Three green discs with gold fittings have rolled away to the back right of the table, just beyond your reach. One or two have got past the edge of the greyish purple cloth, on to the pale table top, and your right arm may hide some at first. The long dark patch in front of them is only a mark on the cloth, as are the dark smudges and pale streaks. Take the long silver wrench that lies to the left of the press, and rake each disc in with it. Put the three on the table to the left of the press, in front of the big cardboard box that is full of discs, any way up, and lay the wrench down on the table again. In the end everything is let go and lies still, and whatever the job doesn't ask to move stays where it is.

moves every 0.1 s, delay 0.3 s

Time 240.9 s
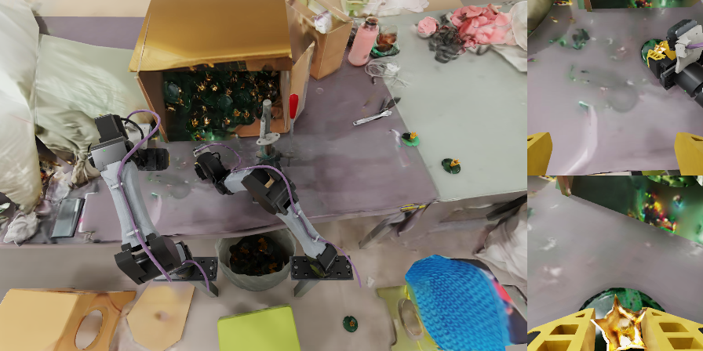C560 R440745403450548572582497558025 L415683364498586551600500503075

hold
hold
hold
hold
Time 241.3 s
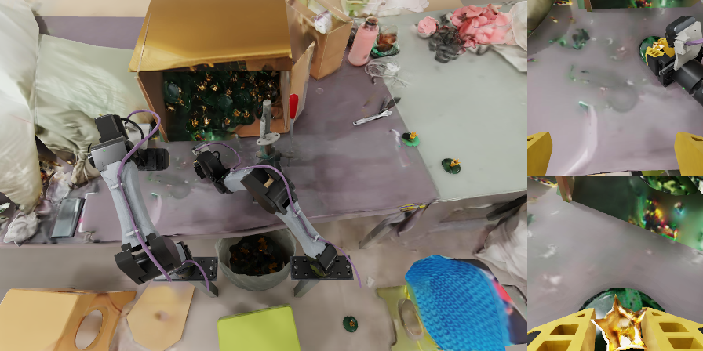C560 R439744404450547572581497558025 L415683364498586551600500503075

R500500500500500500527
R500501500500500500527
R500501500500500500522
hold
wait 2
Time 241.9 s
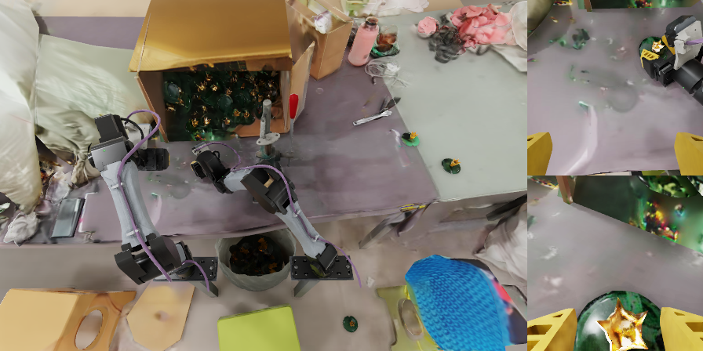C560 R439744404449547572581498558051 L415683364498586551600500503075

R506493491
R512485482
R519478472
R523466467501502500500
R522454467503504503500
R520455465503506504500
